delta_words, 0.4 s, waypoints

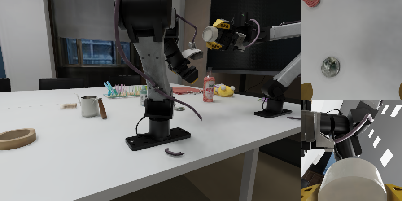R 253 -128 704, -90 2 -45, 19 -89 -41, 59. L 150 44 682, 54 72 44, 35 29 -89, 84. Camera 219, 0 21 98, 100 0 0

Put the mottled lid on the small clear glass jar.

R left 1 tipaway 0 close 11 L left 25 down 40 near 10 tipnear 9 cw 5 tipleft 18 open 1
